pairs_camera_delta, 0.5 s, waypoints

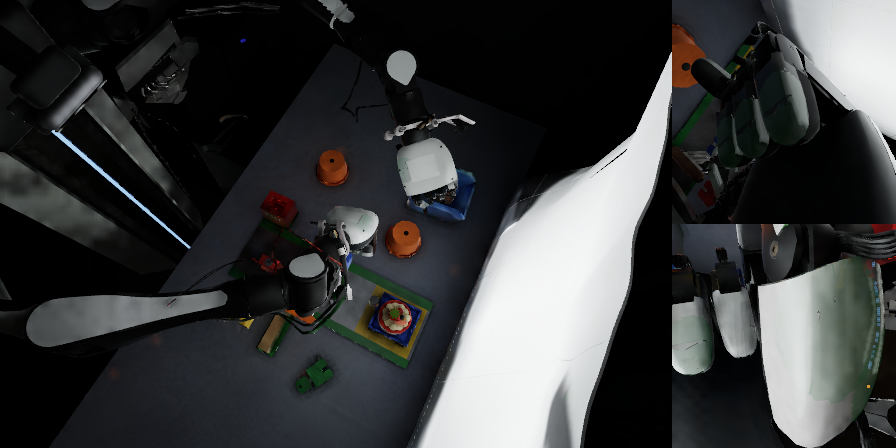R 11 63 781, -31 28 91, -50 76 -41, 21, tips 34 95 72, 35 49 77, 22 75 8, 38 73 -4, 53 71 -16. L 177 -70 790, -5 38 92, 22 91 -36, 29, tips 27 -101 79, 26 -46 81, 19 -74 16, 35 -73 4, 52 -73 -8. Camera 850, 0 -37 -93

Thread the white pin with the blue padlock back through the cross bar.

R: position x=-6 y=+8 z=-3 rotation rx=+0.1 ry=-0.3 rz=+0.1 grip=-21 thumb thumb_x=+0 thumb_y=+0 thumb_z=+0 index index_x=+0 index_y=+0 index_z=+0 | L: position x=+0 y=+0 z=+0 rotation rx=+0.0 ry=+0.0 rz=+0.1 grip=+6 index index_x=+0 index_y=-1 index_z=+0
